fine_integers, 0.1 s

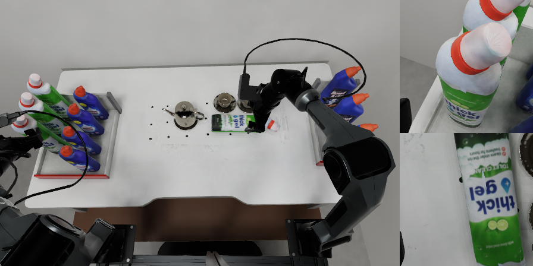R 366 -145 149, 6 31 -95, 98 -19 0, 92. L 269 527 254, 72 25 -64, 33 -94 1, 91. Camera -11 7 862, 41 2 -91, -2 -100 -3
36635,-14463,14869,-22474,-18629,-3603,9223,26902,52744,25361,-26922,-4690,-12558,9099

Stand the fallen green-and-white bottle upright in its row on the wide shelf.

40154,-16339,11775,-20963,-19721,-3510,9224,26907,52739,25362,-26923,-4688,-12559,9188
